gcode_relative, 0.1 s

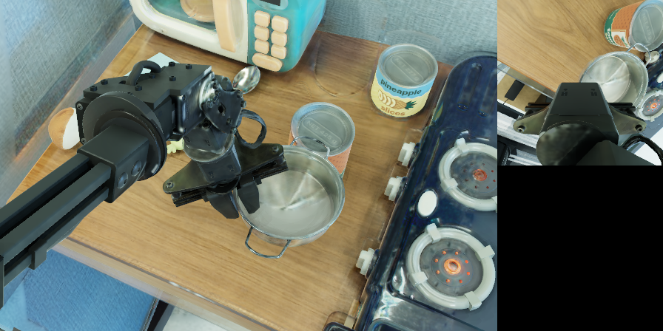R 259 -15 116, 12 -18 -98, 66 -72 21, 8. Camera 33 -148 594, 46 25 -85, 48 -88 0

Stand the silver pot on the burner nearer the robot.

G91 G1 X1.4 Y-22.5 Z-0.2 A0.0 B0.3 C-0.1 S0.0
